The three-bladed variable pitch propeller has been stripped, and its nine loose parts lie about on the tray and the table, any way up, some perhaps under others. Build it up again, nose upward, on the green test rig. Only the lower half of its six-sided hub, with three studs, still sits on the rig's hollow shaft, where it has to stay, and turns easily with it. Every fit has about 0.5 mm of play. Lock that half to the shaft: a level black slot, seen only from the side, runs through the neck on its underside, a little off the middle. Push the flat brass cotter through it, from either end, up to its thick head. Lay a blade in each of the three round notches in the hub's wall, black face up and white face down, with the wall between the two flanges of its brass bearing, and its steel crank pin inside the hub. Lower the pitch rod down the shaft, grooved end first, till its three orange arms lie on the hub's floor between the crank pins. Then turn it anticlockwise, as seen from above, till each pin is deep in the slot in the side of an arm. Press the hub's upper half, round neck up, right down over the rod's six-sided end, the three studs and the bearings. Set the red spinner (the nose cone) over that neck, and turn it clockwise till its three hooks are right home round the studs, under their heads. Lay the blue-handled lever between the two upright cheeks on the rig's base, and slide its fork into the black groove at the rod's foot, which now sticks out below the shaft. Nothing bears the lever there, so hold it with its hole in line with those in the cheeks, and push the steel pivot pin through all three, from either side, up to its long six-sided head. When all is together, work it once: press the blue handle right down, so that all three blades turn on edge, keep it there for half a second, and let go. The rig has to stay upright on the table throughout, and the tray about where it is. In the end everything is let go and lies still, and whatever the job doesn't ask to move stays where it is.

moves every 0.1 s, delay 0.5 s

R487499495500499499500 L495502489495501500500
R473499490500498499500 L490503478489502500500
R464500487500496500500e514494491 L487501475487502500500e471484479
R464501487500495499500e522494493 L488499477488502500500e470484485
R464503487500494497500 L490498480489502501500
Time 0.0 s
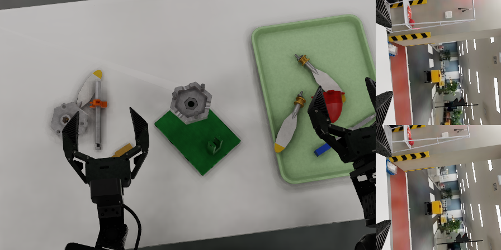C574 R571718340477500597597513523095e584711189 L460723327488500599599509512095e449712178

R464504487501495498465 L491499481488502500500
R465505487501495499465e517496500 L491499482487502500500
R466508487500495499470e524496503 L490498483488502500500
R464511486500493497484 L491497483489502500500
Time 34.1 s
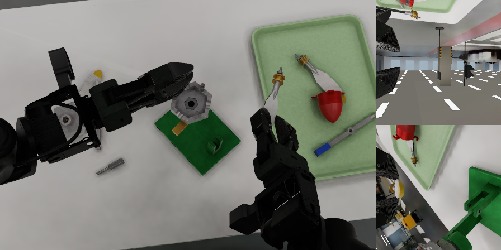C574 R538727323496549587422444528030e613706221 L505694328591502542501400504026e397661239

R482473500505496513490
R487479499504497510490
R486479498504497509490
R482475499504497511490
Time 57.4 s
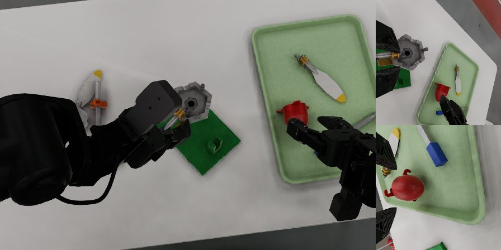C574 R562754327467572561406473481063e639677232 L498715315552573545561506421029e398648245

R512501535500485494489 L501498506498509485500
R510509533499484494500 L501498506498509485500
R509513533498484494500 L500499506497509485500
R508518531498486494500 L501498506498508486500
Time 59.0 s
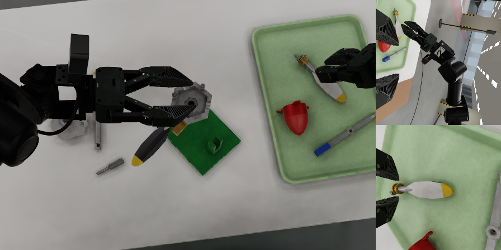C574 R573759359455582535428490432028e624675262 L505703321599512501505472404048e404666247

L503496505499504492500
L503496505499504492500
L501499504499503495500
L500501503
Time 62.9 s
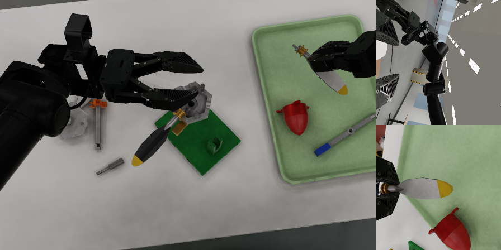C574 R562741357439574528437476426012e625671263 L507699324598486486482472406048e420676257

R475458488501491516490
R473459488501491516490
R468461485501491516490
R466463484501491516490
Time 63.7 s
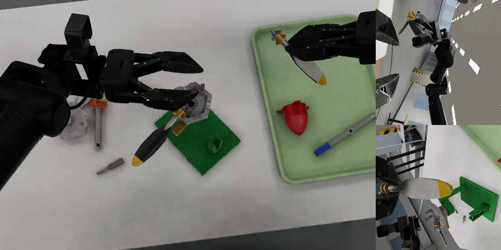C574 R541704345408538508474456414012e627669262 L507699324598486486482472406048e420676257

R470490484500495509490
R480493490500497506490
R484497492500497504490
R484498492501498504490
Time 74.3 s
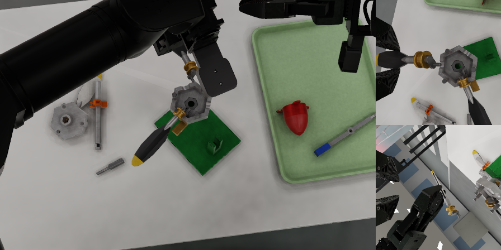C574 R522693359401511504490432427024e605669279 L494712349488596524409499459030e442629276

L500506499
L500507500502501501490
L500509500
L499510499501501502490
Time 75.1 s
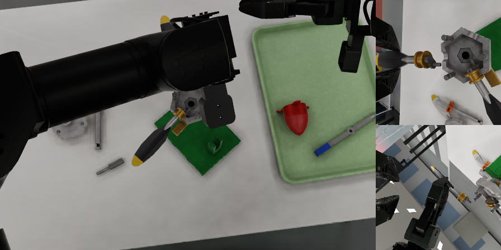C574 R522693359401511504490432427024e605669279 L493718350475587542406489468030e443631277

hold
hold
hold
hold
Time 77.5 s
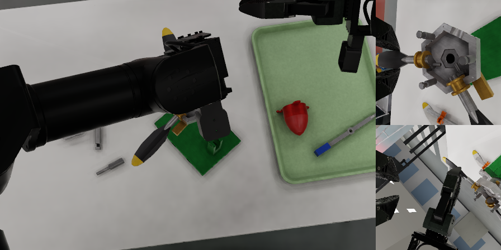C574 R522693359401511504490432427024e605669279 L493729350479587545406494468030e439641276

hold
L500501499500500500514
L500501499500500500513
L500500500500500500510
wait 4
L503489495
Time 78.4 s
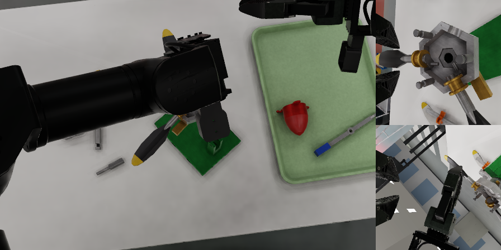C574 R522693359401511504490432427024e605669279 L493730349479587545406494468040e439641276

L505478490
L499475485499500498500
L490478482498500497500
L478493484497500497500
L472504486497501496500
L467511486497501496500
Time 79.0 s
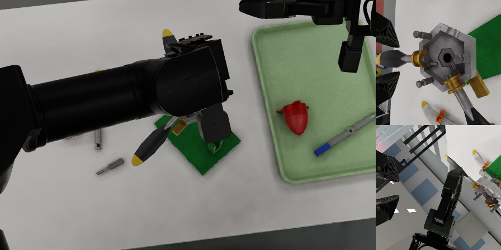C574 R522693359401511504490432427024e605669279 L494726347479587544406493468041e437639276

L479507491
L480509492497500498500e480508489
L475513491496501496500e475509485
L466517491496500495500
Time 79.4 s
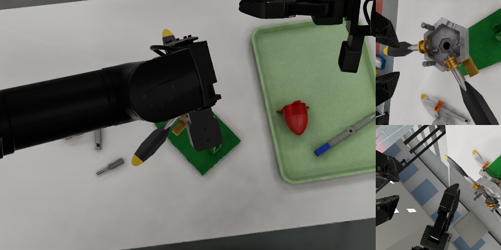C574 R522693359401511504490432427024e605669279 L488722342483589542405497468041e430636272

L478511493497500497500
L478512493497500497500
L474515492496501496500
L465519491495500496500
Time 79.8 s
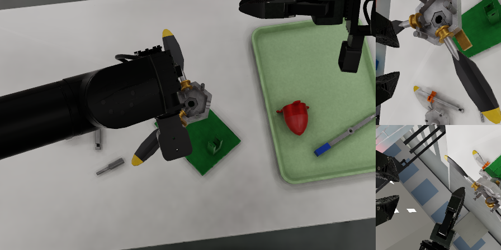C574 R522693359401511504490432427024e605669279 L477726337488592538405501469041e418638266

L477512495497500497500
L476513496497499497500
L473516494496500496500
L464520493495499496500
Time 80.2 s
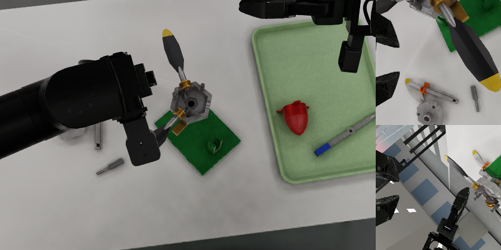C574 R522693359401511504490432427024e605669279 L467731333495594534405505471041e410640260

L476513495497500497500
L476513495497500498500e492508490
L473517494497500496500
L467519495497499496500
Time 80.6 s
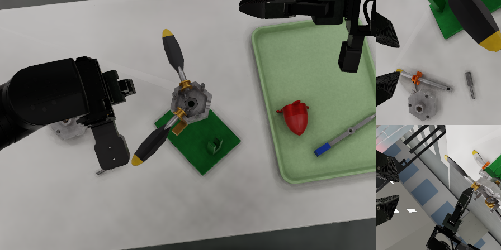C574 R522693359401511504490432427024e605669279 L458737331501596529405510471041e405641254

L476513496497499498500
L480511496498499499500
L482511496498500498500
L481511495
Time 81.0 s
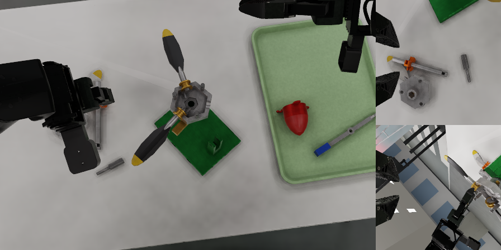C574 R522693359401511504490432427024e605669279 L448743328507597525405514472041e401644250

L485509497
L489507497499500499500
L490506497
L489505499
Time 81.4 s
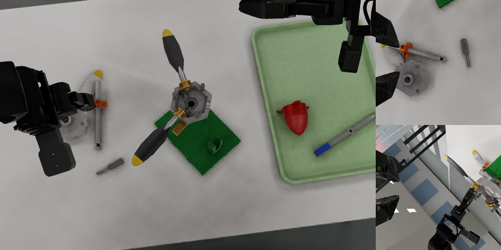C574 R522693359401511504490432427024e605669279 L440748326511597522406517471041e400645248

L491505498499500500500
L492505497
L492506498499499500500
L494504498
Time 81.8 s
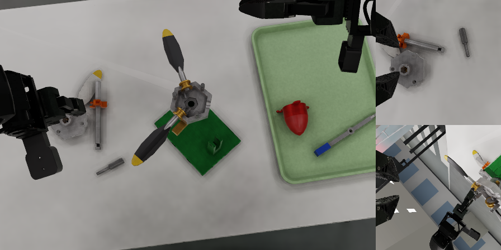C574 R522693359401511504490432427024e605669279 L436750325512597521406518471041e399646247

L496502499
L498501499
L498501499
L499501499
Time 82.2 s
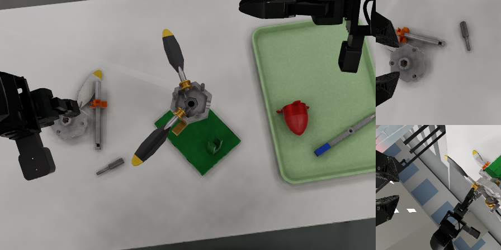C574 R522693359401511504490432427024e605669279 L433752325513597520406518471041e399646247

L498501499
L498501499
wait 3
L501507501500501499500
L502513502
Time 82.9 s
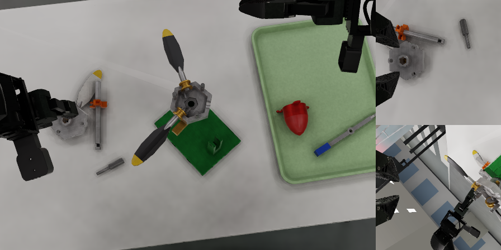C574 R522693359401511504490432427024e605669279 L432753324512597520406518471041e399647247

L501514501
L502511502
L501508503
L502507502
L501507502
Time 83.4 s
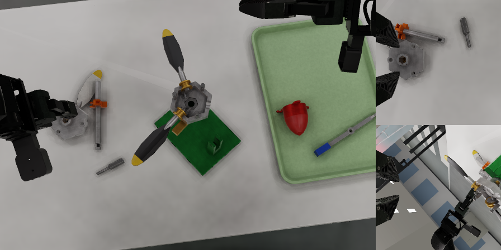C574 R522693359401511504490432427024e605669279 L432755325513597520406519471041e399647247

L502508502
L502507502
L501504502
L500502501501500500470
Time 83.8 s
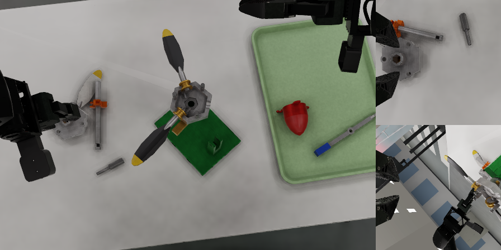C574 R522693359401511504490432427024e605669279 L433759325513597520406519471041e401649249

L501500501501500500470
L502500500500501500477
L501500500500501500489
L501500499500500500489
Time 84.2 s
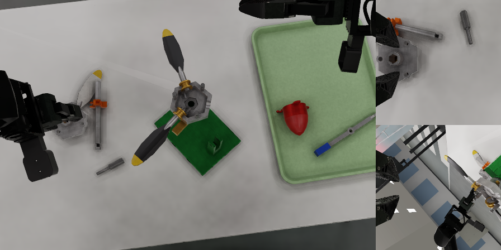C574 R522693359401511504490432427024e605669279 L433762326513597520406519471041e402650250

L501500499500500500489
hold
hold
hold
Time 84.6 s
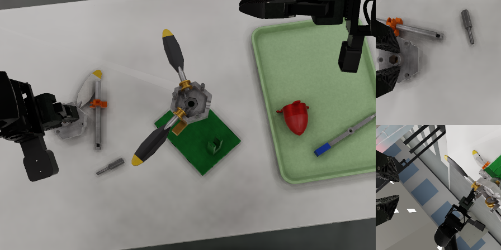C574 R522693359401511504490432427024e605669279 L433762326513597520406519472024e402650250

hold
L500489500
L500478500
L493470498499500501490
L487469495497500502490
L478479489496500504490
L472490486495500505490
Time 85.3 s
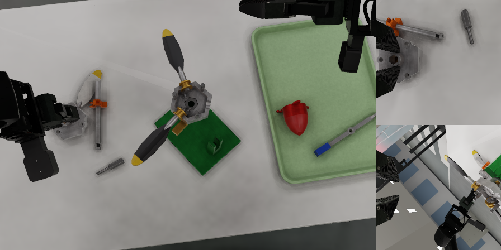C574 R522693359401511504490432427024e605669279 L433761325513597519406518472024e401649249

L470497482494500504490
L470502484495500504490
L470506485495500505490
L475508486495500505490
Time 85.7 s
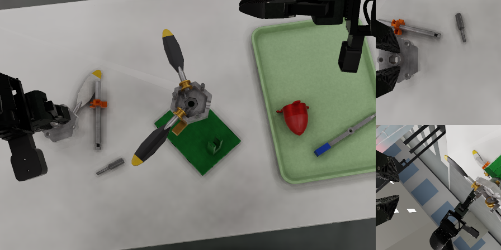C574 R522693359401511504490432427024e605669279 L428751321510598515405514472024e399646247

L482511491496500503490
L488513494498500502490
L490513495498500502490e502509501
L494507498
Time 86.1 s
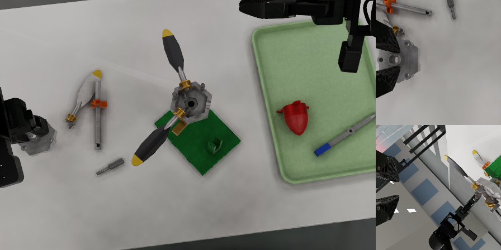C574 R522693359401511504490432427024e605669279 L418752314505600507404507472024e398644246

L498506502
L501506504
L500507503
L499504503
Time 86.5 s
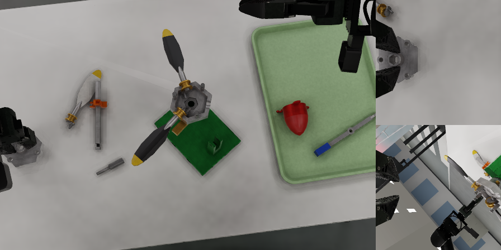C574 R522693359401511504490432427024e605669279 L411757309501600501404501472024e399646246

L499504503
L500506503
L500507502
L500505502
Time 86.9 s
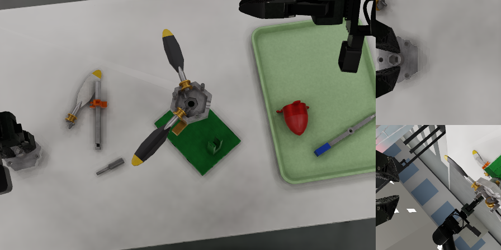C574 R522693359401511504490432427024e605669279 L411760308500600500404500472024e399648247

L499502502
L499500503
L499500503
L500500502
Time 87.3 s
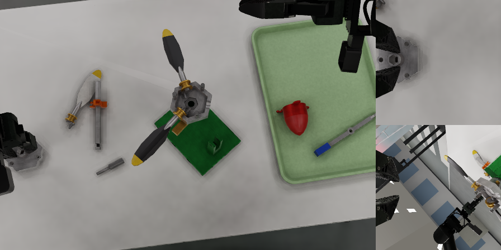C574 R522693359401511504490432427024e605669279 L411763308500600500404500472024e400649248

hold
hold
hold
hold
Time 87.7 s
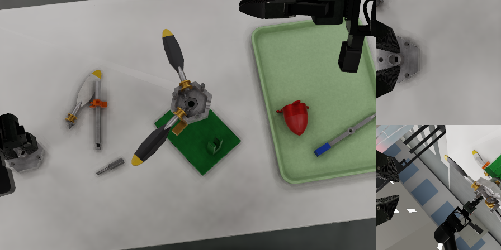C574 R522693359401511504490432427024e605669278 L411763308500600500404500472024e400650248

R500497490499499495500 L500500501500500500514
R500494481497497490500 L500500501500500500513
R502489476496495487500 L500488500500500500510
R502489476495495484500 L500477500
R502489477496495483524 L504472504501503499500
R502489478496494484524 L508473507502507499500
R501489479495494484518 L515482514504513499500
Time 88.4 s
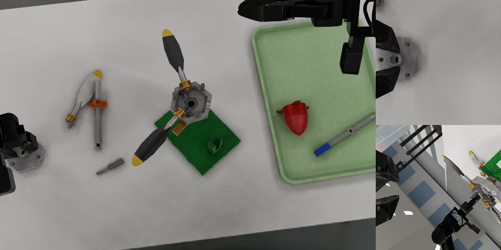C574 R522693355402518502486431429024e607667278 L410763309500600500404500472031e400649248

R500490480495494483507 L521490519506516498500
R499489479496494483500 L525498519505518498492
R500490477496494483500 L523501519505518498492
R500489474495494484500e488462508 L523504518505518498494
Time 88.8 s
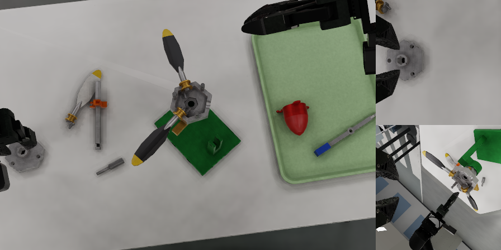C574 R523689345409540492475430433041e609658280 L411754309500600501403500476035e399646247

R500488471495494484500e490448504 L522506516505518498500
R504494485498497489500 L522508516505517498500
R505499499501500495500 L520507515504515498500
R502502501 L514505509502511499500
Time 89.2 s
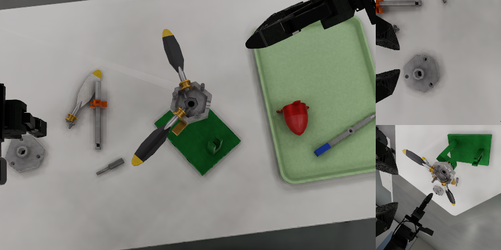C574 R524686336423561482463433436047e605646284 L419752318504600509400504501030e402645250

Re501490498 L511505507502508500500
Re502487498 L510506506502506499500e504506503
R505502502 L510506505501505499500
L508504505501504499500
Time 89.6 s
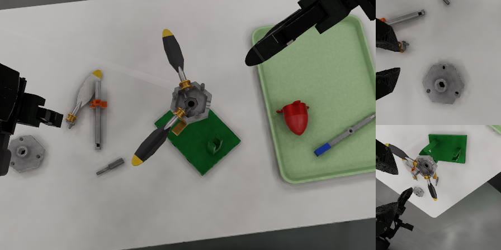C574 R524683329433570475457437436047e603633285 L427755326509598515404505526028e405645254

L507503506501504500500
Re500486498 L505503504501503500500
Re500483497 L505504503501503500500
R504501502 L504504503500503500500
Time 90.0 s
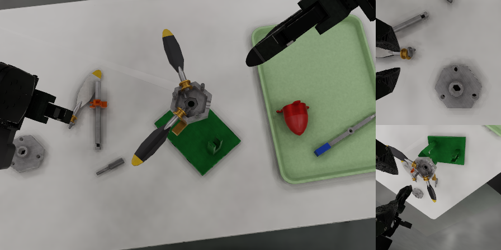C574 R524683329433571476457437436047e603631285 L431757328512598516407505535028e407646256

L504504502500503500500
L501502501
L499502498
L500501498
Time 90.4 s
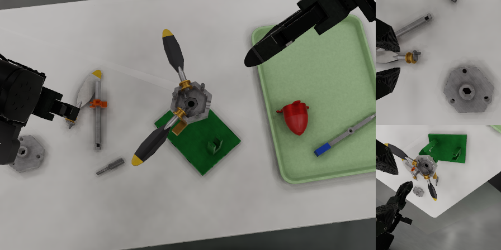C574 R524683328433570475457437436047e603629284 L434757331513597518408505540028e408647258

hold
hold
hold
hold
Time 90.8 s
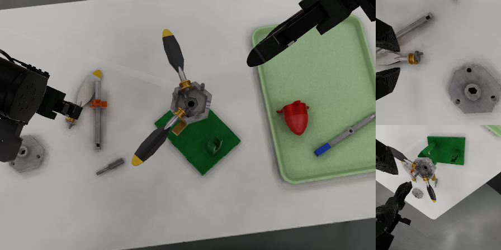C574 R524683328433570475457437436047e604628284 L435758332513597518410505542028e409647259

hold
L500504500498500496500
L500508501496500493500
L497510503497499494500
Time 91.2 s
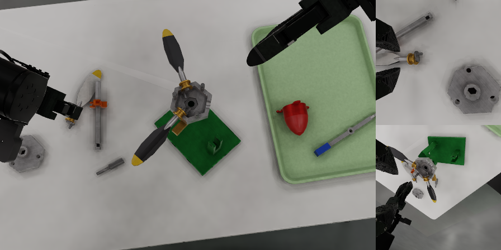C574 R524683328433570475457437436047e604627284 L435758332513597518410505542028e409648259

L498509503497499494500
L499510502498499496500
L499509503499499499500
L501506501
L501505502
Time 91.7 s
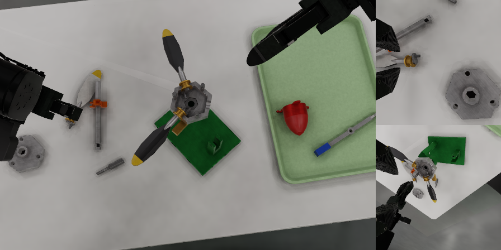C574 R524683328433570475457437436047e604627284 L436761332521597514410514542028e411649260

L501506502
L501507502
L501506502
L500503502500501500472
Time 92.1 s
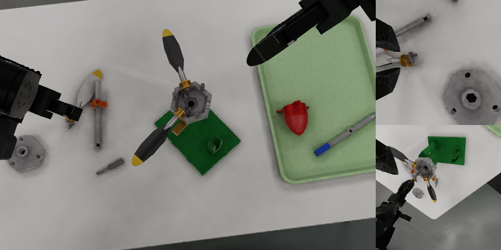C574 R524683328433570475457437436047e604627284 L436764332525596512410518541028e413652261

L500500502500501500472
L499499502501500500481
L500499501501500500489
L500499501500500500489
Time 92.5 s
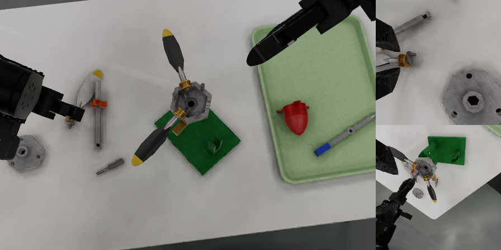C574 R524683328433570475457437436047e604627284 L436766332525596512410518541028e414653262

L501499501500500500489
hold
hold
hold
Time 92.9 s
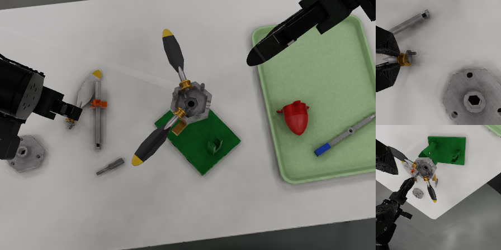C574 R524683328433570475457437436047e604627284 L436767332525596512411518541012e414653262

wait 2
L500489501
L500478501
L505468502505501501490
L511466501509502502490
L522465497513503503490
L529465497517503504490
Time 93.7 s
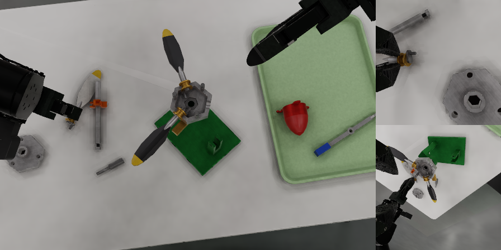C574 R524683328433570475457437436047e604627284 L436766332525596512411518541012e413652261

L533468496517504503490
L533471495517504504490
L531474495517504504490
L531476494517505504490
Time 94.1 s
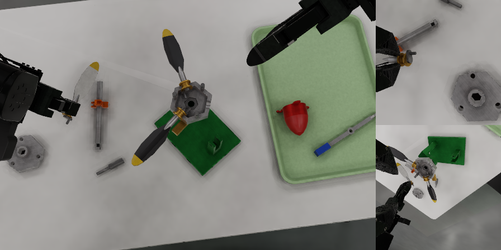C574 R524683328433570475457437436047e604627284 L438753333520595523410508544012e406647255

L528478495518504505490
L529480494517504505490
L529481494517504504490
L528482494517504504490e500512498
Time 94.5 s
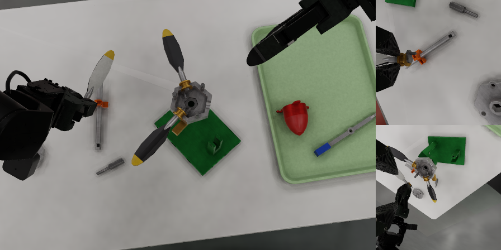C574 R524683328433570475457437436047e604627284 L450741332514588546412490547012e398645246

L527484492516504505490
L528483494516504505490
L529482495517504505490
L528485493516504505490
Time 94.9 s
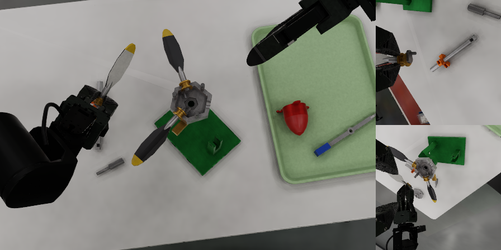C574 R524683328433570475457437436047e604627284 L461731332510573567416469545012e396647242

L529485492516504505490
L529484493517504505490
L530485493516504504490e516519514
L529485493516504505490e518520514
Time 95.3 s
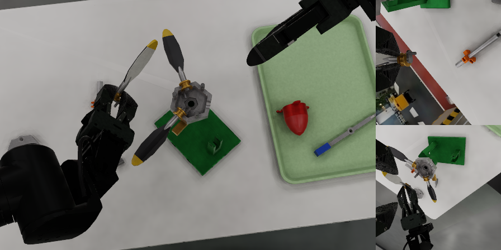C574 R524683328433570475457437436047e604627284 L470723331506554584422451538012e398651244

L530483494517504505490
L532482494517504505490
L532483494516503506490
L534481495517503506490
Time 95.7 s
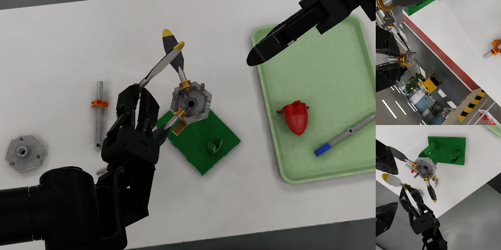C574 R524683328433570475457437436047e604627284 L481715330507533594428436527012e403657250

L538478495517504505490
L541477494517503505490e533522512
L525486496510502503490e520518505
L508497499
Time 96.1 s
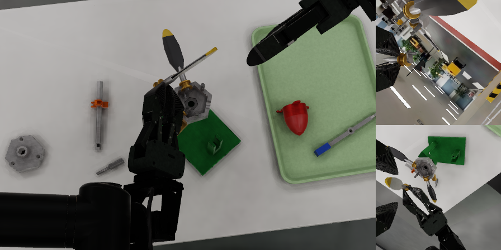C574 R524683328433570475457437436047e604627284 L494706328509508599435425513012e413664257

hold
hold
hold
hold
